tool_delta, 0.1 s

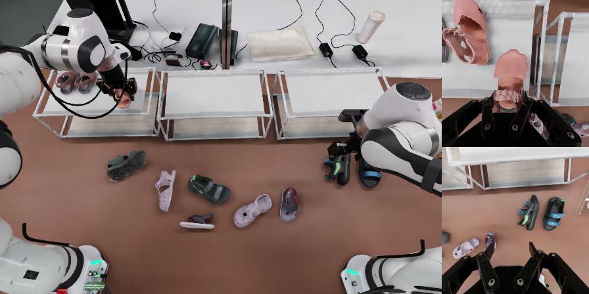R 430 771 347, 0 100 0, 100 0 0, 85. L -398 774 618, 0 100 -6, 100 0 2, 60. Camera 1012, 0 89 46, 100 0 0

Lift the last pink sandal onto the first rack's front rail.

R500500500500500500499 L500499501500501500461
